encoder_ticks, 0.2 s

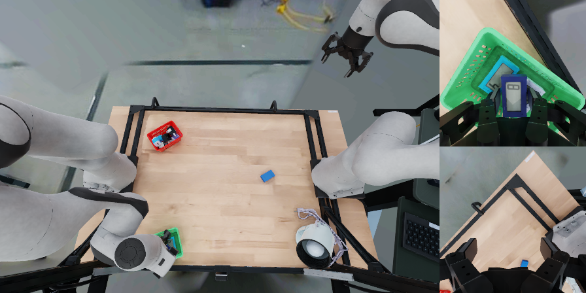R joints -37 -53 -27 -149 -22 99 38, 296 -375 397, 0 0 -100, -70 -71 0, 85. L joints -88 16 25 -158 -41 169 -34, -288 240 39, 1 1 -100, -83 56 0, 39. Camera -258 30 930, 41 -1 -91, 2 -100 2
1622,1445,1741,351,1800,3170,2484,85,1048,2234,2338,256,1587,3969,1663,39

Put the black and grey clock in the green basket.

1622,1445,1741,351,1800,3170,2484,85,1059,2234,2330,257,1578,3978,1680,51
